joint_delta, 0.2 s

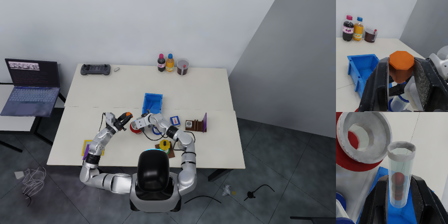R joints -88 -19 72 34 6 15 39, 402 92 126, 43 55 -72, 69 32 65, 24. L joints -21 65 4 -13 -88 26 -17, 350 153 257, 75 -66 1, -62 -71 34, 25. Camera -102 -35 1129, 48 -2 -88, 0 -100 2

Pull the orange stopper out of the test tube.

R497500499496499509496476 L500500500500500500500475
